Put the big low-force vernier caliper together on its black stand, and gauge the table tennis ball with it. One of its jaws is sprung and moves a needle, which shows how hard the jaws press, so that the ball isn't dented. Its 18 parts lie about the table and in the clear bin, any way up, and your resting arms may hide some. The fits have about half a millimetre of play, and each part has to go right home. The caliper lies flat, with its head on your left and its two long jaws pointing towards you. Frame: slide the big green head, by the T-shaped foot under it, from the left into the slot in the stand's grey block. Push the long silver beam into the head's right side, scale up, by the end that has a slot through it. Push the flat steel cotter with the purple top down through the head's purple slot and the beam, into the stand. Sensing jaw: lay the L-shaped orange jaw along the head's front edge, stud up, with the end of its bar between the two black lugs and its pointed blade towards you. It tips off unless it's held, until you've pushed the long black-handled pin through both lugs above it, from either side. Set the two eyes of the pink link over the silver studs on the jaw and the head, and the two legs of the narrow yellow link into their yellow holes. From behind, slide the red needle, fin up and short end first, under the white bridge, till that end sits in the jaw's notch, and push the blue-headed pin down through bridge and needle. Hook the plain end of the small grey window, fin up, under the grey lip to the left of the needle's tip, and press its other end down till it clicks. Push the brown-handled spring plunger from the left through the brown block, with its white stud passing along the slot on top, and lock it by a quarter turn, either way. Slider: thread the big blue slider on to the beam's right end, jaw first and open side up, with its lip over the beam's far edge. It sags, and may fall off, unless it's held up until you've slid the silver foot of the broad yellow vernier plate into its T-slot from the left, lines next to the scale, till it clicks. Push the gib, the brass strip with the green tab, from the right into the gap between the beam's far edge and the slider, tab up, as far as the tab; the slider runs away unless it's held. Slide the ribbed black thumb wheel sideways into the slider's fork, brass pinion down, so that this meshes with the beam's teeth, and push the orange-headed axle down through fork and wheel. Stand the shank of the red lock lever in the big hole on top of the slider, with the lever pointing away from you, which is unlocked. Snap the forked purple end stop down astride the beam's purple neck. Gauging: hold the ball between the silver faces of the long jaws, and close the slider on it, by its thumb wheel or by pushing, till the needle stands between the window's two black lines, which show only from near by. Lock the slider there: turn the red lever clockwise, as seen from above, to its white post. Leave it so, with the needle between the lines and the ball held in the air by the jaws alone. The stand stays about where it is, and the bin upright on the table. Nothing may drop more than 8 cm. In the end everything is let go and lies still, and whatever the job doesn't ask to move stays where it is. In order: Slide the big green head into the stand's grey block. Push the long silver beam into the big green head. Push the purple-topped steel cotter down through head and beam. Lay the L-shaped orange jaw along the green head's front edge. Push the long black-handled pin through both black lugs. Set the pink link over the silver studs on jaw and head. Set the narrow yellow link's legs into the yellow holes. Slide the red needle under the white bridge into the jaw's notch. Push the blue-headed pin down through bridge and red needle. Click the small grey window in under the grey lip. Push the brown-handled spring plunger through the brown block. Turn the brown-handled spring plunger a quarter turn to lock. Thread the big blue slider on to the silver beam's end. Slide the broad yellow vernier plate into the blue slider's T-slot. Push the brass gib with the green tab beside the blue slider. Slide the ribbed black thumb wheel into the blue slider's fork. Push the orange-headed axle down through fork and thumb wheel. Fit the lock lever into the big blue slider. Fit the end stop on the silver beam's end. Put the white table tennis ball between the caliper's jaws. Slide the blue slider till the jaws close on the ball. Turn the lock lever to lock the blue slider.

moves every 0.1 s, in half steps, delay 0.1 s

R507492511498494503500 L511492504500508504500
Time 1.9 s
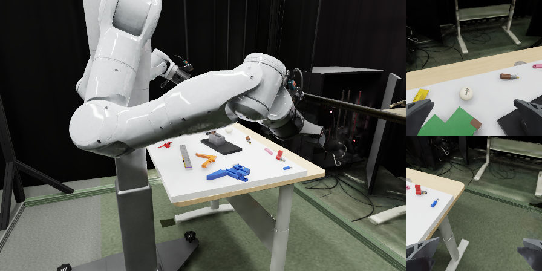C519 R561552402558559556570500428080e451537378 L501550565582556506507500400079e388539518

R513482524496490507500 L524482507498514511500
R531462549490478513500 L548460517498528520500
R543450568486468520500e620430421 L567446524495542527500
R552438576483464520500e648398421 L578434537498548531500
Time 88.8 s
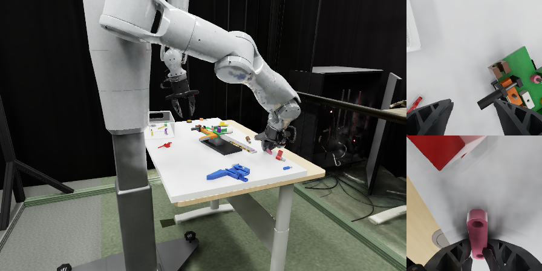C519 R568600512494586550402504481014e522501434 L482572541519598506598481504039e475430525

R488410512499512502490 L599504501479456515500
R480398518500512500490 L631502504479448520500
R476404521500512500490 L634506501477444526500
R465418523499518502490 L638506504481446524500
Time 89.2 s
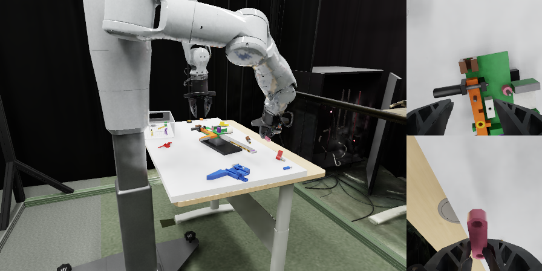C519 R565585513498588548401503490014e527489425 L501572542502600495591500540039e476433530

R459428529497522501490 L629508503485446526500
R440448534496528502490 L607508501488456523500e547588503
R432462539496534502490 L590510502491466518500e543586495
R406480548498542503490 L557510506498478515500
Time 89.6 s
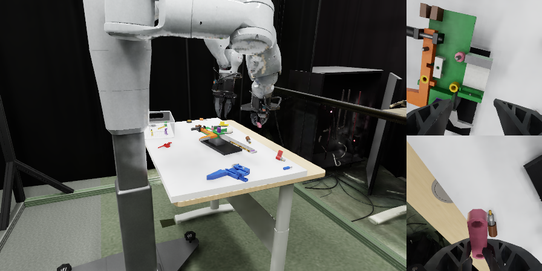C519 R557573518508590544401503511014e529485420 L524573542487598482569522569039e484448534

R390492555500552504490 L537510504499486509500
R368500561500560504490 L517506499500494504500
R355500562501568503490e468568584 L504504498
R343502564502572504490e454570608 L498502496
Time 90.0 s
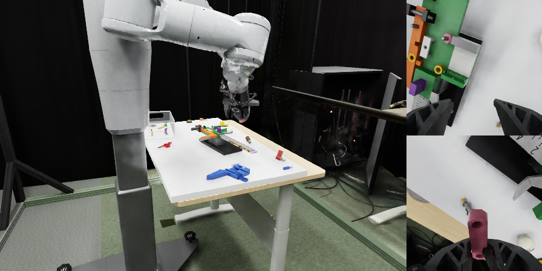C519 R542571528523589540410503544014e526494426 L531573543484597480561526575039e487457534

R335504562503574502490e438570626 L498502496
R349510554505562503490e432558620 L499502497
R377514550508542502490 L499502497
R442530526504526498490 L498502499
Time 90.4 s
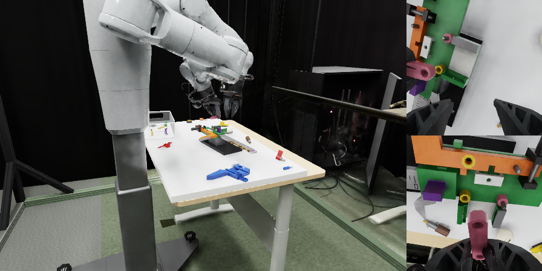C519 R515571539540587529441501580014e516505445 L531573543484597480561526575039e487457534

R462546517503510499490 L498502499
R489542503500506500490e488500516
R493532500e497490512 L498502499
R506510501 L498502499
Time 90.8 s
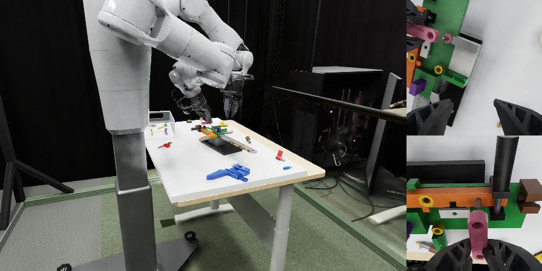C519 R508580542542587526448499586014e509509453 L531573543484597480561526575039e487457534

R503502499 L499502497
hold
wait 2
R501502503501502498490
R501506503
